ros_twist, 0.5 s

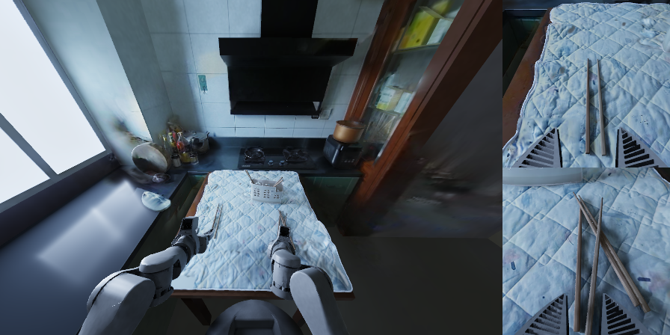R 415 -115 33, 63 -15 -76, -23 -97 0, 34. L 435 232 102, 75 0 -67, 0 -100 0, 60. Base. Camera 53 23 699, 84 0 -55, 0 -100 0

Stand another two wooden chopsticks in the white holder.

right_twist: {linear: {x: 0.005, y: -0.003, z: -0.024}, angular: {x: 0.00, y: 0.00, z: 0.00}}
right_gripper: {position: 0.000}
left_twist: {linear: {x: 0.000, y: 0.000, z: 0.000}, angular: {x: 0.00, y: 0.00, z: 0.00}}
left_gripper: {position: 0.061}
cmd_vel: {linear: {x: 0.000, y: 0.000}, angular: {z: 0.000}}
